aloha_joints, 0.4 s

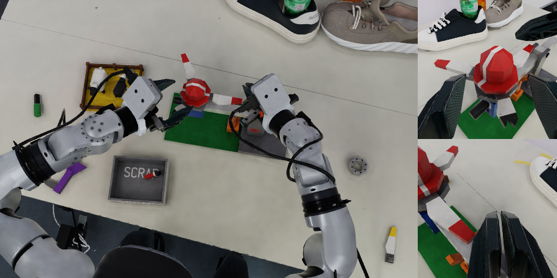R joints -66 -48 43 18 57 30 22, 428 -40 167, 61 69 -38, 77 -63 8, 4. L joints -60 76 -51 -18 -87 20 3, 364 78 196, 73 -60 -32, -64 -77 -1, 58. Camera 79 -60 947, 28 8 -96, 27 -96 0
[-1.048, 1.329, -0.892, -0.306, -1.519, 0.347, 0.058, 0.71, -1.144, -0.829, 0.748, 0.311, 0.989, 0.520, 0.384, 0.04]

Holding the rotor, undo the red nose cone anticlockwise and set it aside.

[-1.048, 1.329, -0.892, -0.306, -1.519, 0.347, 0.058, 0.71, -1.155, -0.780, 0.740, 0.453, 1.007, 0.480, 0.484, 0.03]
